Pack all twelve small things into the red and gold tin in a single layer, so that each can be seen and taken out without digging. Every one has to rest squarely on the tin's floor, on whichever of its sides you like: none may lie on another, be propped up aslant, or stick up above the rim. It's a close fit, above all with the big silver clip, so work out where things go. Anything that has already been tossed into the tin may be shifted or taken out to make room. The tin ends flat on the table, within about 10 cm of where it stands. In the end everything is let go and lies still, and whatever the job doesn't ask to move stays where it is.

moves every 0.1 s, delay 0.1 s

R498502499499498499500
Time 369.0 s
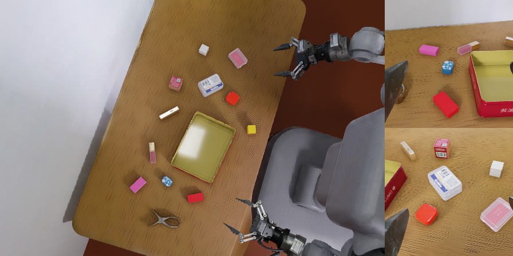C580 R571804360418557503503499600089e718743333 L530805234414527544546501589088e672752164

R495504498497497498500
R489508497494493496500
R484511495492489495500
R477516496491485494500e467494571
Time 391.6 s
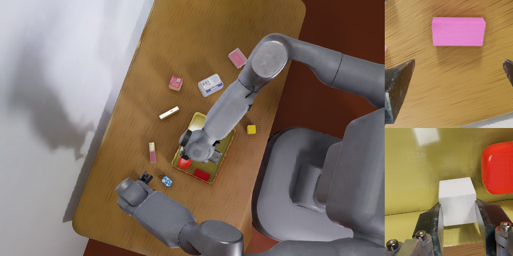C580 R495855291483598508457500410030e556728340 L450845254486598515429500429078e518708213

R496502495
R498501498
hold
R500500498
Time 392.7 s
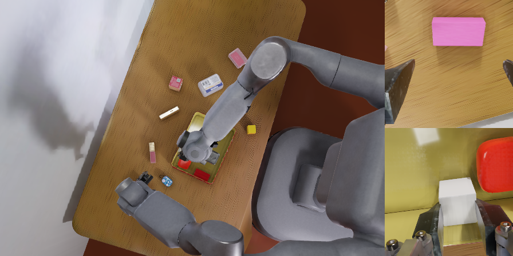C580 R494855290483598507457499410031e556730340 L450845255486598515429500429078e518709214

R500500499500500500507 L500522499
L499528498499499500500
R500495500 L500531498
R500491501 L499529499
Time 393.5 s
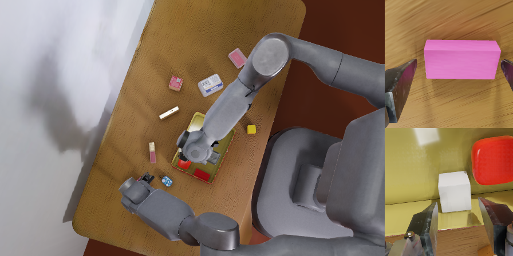C580 R494847290481598507460498408039e558724344 L450861255486598514430501429068e518722217

R497469532503480505523e515475535 L500501499500500500484
R496476542505472504523 L500500499500500500493
R495483561509465501517 L500496499500500500493
R494487569512459498505 L501492499500500500492
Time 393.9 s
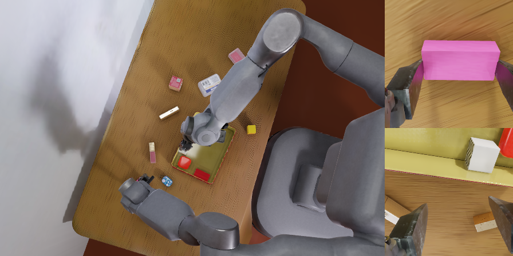C580 R492837305474596504501504400061e563714355 L450861255486598514430501429060e518721217

R493492575512458496500 L502479501
R493497576512459493500 L505469504
R494501579511458490500e496469486 L516466516500497500490e501466488
R493503580510455487500e487473472 L528469525500494499490e502467490
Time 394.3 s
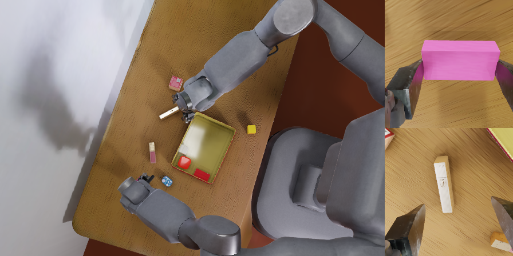C580 R489836329478598502557514419061e566706359 L451850256484598513432498427060e518712216

R494504581509455485500e483491470 L547478543501493498490
R496505582508457484500e482513475 L555484550500492499490
R498506565505469485500e485527481 L563491556500492499490
R498507544502484488500 L564494555501492499490e501498509
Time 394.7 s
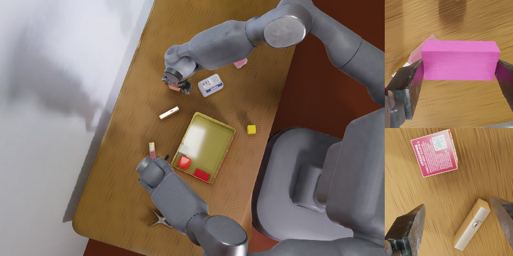C580 R487838354496600501592504461061e562705352 L470843274483598511443499418060e519704217

R496506516500494495500 L563499554501492499490e499510508
R496503506 L564502556501491498490
L557504550500493498490
L547504542501494499490e499527513
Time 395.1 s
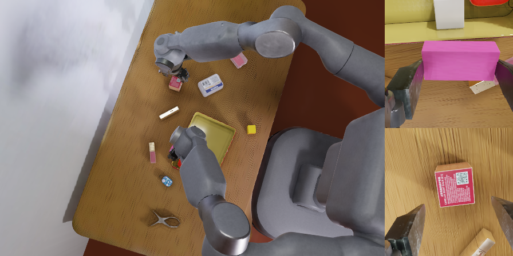C580 R486839357501600500594499466061e560712349 L494843296483598509454500411060e520707223

Re503505507 L529505526500496500490e496531498
Re504506508 L524506519501497498490
R500501498 L510502510
L502500503e499506497
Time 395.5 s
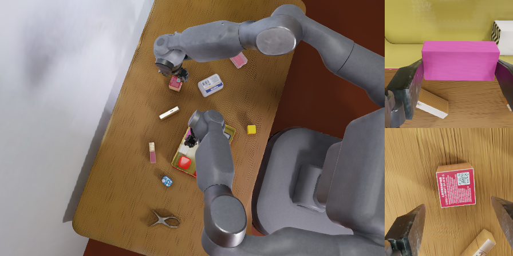C580 R485839357501600501594500466061e561713351 L503844303483598508458500409060e519713226

Le499505495
hold
R502500501
hold
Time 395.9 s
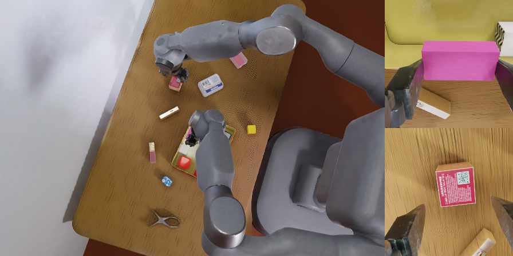C580 R486839358501600501594500466061e561713351 L502844303483598508459500409060e519715225

hold
hold
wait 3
L499501498
L498502496
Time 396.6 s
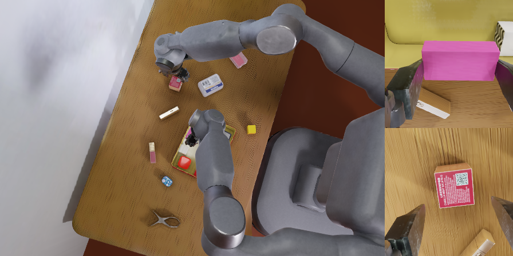C580 R486839358501600501594499466061e561713351 L502844303482598508459500409060e519716224

L499506496e498516489
L500510498e498523489
L504516501
L502517502
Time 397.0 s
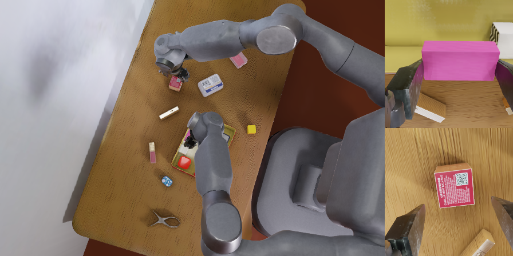C580 R486839358501600501594499466061e561713351 L501848302482598508459500409060e519721222

L501518500
L500518499e501525495
L501516500e502527493
L503514501
